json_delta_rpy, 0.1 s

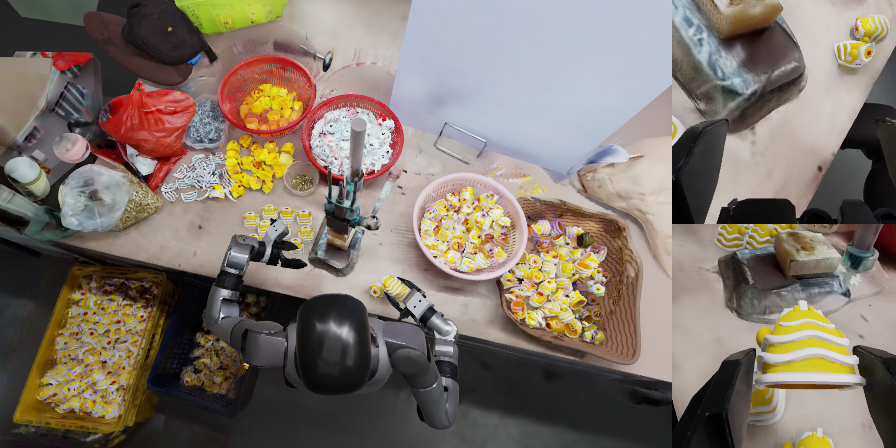R 156 -165 106, 70 62 -36, 70 -70 17, 48. L 248 91 112, -1 -83 -55, -78 -34 53, 73. Camera -37 6 1113, 35 -2 -94, -3 -100 1

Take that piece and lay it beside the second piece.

{"right": {"position": {"x": -4.7, "y": -13.3, "z": -1.9}, "rotation": {"roll": -0.5, "pitch": 1.0, "yaw": -1.8}, "grip": 0.08}, "left": {"position": {"x": 3.7, "y": 5.2, "z": 0.1}, "rotation": {"roll": 2.2, "pitch": -1.8, "yaw": -1.1}, "grip": 0.84}}
